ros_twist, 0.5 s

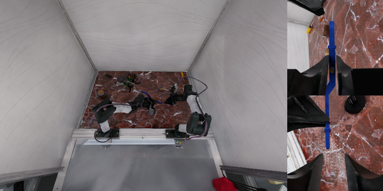R 245 -205 161, 28 85 -45, 72 -49 -49, 36. L 249 -114 135, 17 -94 -28, -54 15 -83, 10. Camera -178 4 964, 51 -1 -86, 0 -100 1

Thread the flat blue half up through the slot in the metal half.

right_twist: {linear: {x: -0.001, y: 0.001, z: -0.001}, angular: {x: -0.01, y: 0.00, z: 0.00}}
right_gripper: {position: 0.036}
left_twist: {linear: {x: 0.000, y: 0.000, z: 0.000}, angular: {x: 0.00, y: 0.00, z: 0.00}}
left_gripper: {position: 0.000}
